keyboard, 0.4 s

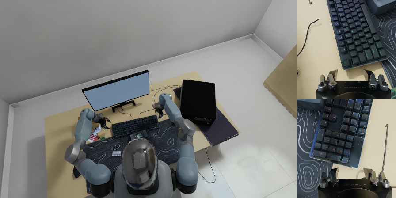R 49 1440 748, -18 98 0, -44 -8 89, 62. L -394 1438 646, 41 91 7, -1 8 -100, 63. Camera 1486, -2 84 55, 100 2 0

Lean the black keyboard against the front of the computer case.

R> a7 f17 s9 x1 L> d11 f17 s6 x1
